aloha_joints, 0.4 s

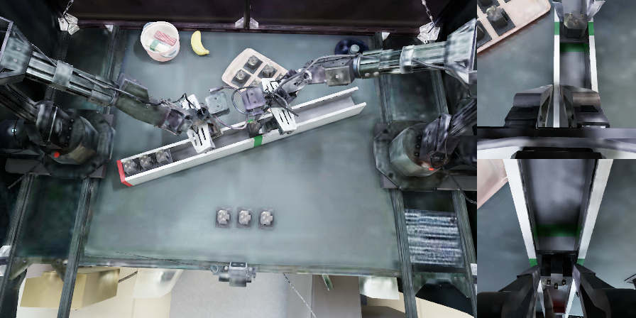R joints -16 7 28 32 34 -60, 56 -41 80, -18 46 -87, -93 -36 0, 32. L joints 1 4 42 46 16 -63, 43 68 60, 20 -53 -82, -93 -36 0, 8. Camera -270 -1 813, 30 2 -96, 4 -100 -1
[0.011, 0.064, 0.740, 0.807, 0.274, -1.093, 0.13, -0.285, 0.120, 0.485, 0.555, 0.598, -1.047, 0.51]

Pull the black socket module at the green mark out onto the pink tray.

[0.011, 0.063, 0.740, 0.806, 0.273, -1.092, 0.00, -0.405, -0.012, 0.668, 0.648, 0.607, -1.249, 0.39]
